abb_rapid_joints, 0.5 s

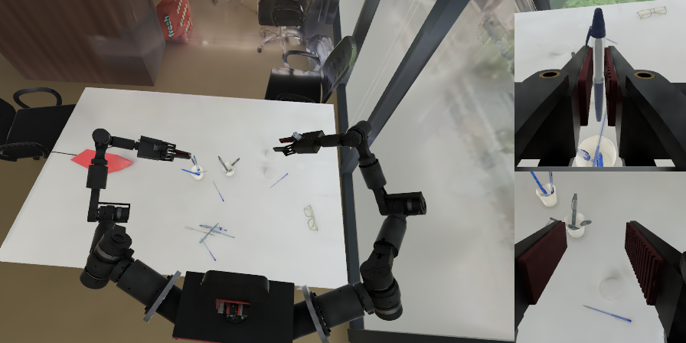R joints -37 47 85 -90 83 84 -17, 609 -88 362, 31 68 -67, 91 -43 -1, 47. L joints 47 59 -109 -62 -92 94 73, 568 342 258, 13 -91 -40, -99 -9 -11, 9. Camera -91 -42 1367, 48 3 -88, 10 -99 2
T_ROB_R: MoveAbsJ [-37.5,47.2,85.2,-90.1,82.8,84.1,-16.8], vmax, fine, tool0;
T_ROB_R: g_MoveTo 47.0;
T_ROB_L: MoveAbsJ [47.3,59.1,-109.5,-62.1,-92.0,94.1,72.9], vmax, fine, tool0;
T_ROB_L: g_MoveTo 8.7;

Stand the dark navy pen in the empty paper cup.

T_ROB_R: MoveAbsJ [-36.8,47.3,85.0,-89.2,82.8,84.5,-17.2], vmax, fine, tool0;
T_ROB_R: g_MoveTo 49.1;
T_ROB_L: MoveAbsJ [48.4,60.6,-109.5,-59.1,-91.1,93.8,76.9], vmax, fine, tool0;
T_ROB_L: g_MoveTo 3.2;
